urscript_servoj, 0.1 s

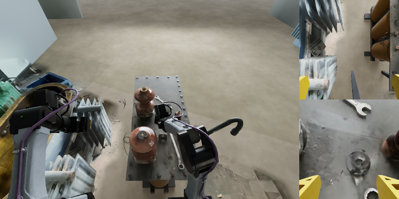R joints 17 107 64 -10 18 22, 454 -147 70, 65 -13 -75, -20 -98 0, 60. L joints 13 77 96 -82 6 11, 276 274 304, 46 -1 -89, 0 -100 1, 93. Camera -66 -51 829, 68 -1 -74, -3 -100 -2
servoj([0.2965, 1.8621, 1.1225, -0.1739, 0.3199, 0.3878]) # right
rq_move(91) # right
servoj([0.2206, 1.3457, 1.6839, -1.4390, 0.1070, 0.1879]) # left
rq_move(0) # left

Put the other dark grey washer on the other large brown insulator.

servoj([0.2887, 1.8969, 1.1153, -0.1358, 0.3787, 0.4339]) # right
rq_move(89) # right
